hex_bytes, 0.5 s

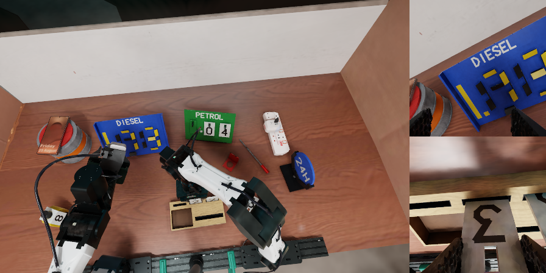R -51 791 148, 6 96 -28, 99 -2 13, 44. L -302 619 256, -16 39 91, 88 47 -5, 58. Camera 878, -2 89 45, 100 2 0

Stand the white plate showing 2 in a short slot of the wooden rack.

8068058417F17F0804A80800800800800800800653
